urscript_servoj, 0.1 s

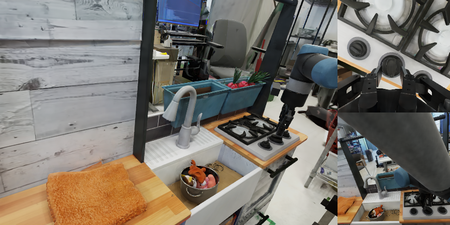R joints -223 -35 86 -141 -90 -72, 598 -380 173, 0 0 -100, 48 -88 0, 34. Camera 321 395 509, 70 -58 -43, -58 -80 14
servoj([-3.8995, -0.6045, 1.5002, -2.4648, -1.5698, -1.2595])
rq_move(154)

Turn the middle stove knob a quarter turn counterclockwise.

servoj([-3.8995, -0.5807, 1.4948, -2.4835, -1.5699, -1.2626])
